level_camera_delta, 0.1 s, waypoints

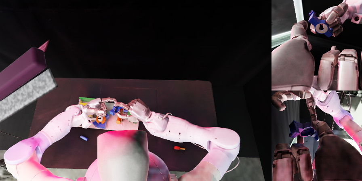R -96 910 303, -93 27 24, 6 78 -63, 35, tips -53 -67 200, -50 -112 201, -28 -74 101, -8 -76 93, 11 -84 84. L -139 939 311, 81 -41 -42, 59 47 66, 84, tips -60 48 197, -60 148 197, -28 79 96, -7 80 91, 12 87 82. Camera 1201, 0 91 41, 100 0 0

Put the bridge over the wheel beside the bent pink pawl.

R500500500499500500465i500500500r500500500 L510490495501500501502t500501500i500500500r500500500
